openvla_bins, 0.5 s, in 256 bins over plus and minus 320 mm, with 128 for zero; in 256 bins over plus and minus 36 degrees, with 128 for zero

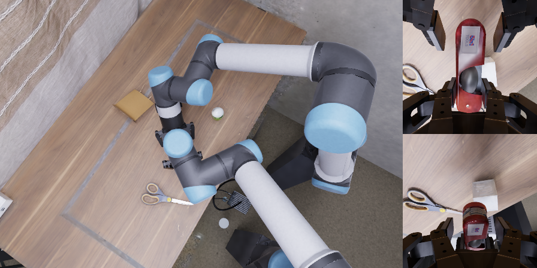R -78 49 1009, 15 78 60, 97 -24 7, 53. L -61 107 994, 0 30 95, 97 -24 8, 30. Camera 1132, 0 -30 -95

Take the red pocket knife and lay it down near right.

128 129 129 128 128 128 158 128 128 128 128 128 128 0
